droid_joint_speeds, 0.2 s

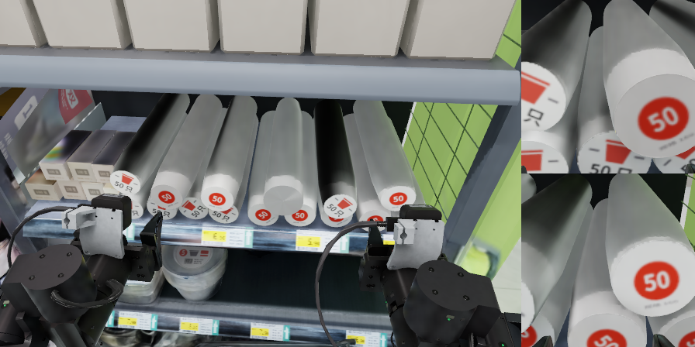R joints 81 72 60 10 79 -1, 210 -140 84, 100 3 -1, 3 -100 4, 41. L joints -79 48 49 -1 -78 0, 200 240 82, 100 -3 -1, -3 -100 -1, 64. Camera -175 17 469, 79 7 -61, 8 -100 0

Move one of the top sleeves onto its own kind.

[0.19, 1.11, 0.78, 0.54, 0.18, -0.25, 0.30, 0.00, 0.45, 0.10, 0.39, 0.07, 0.11, 0.19]
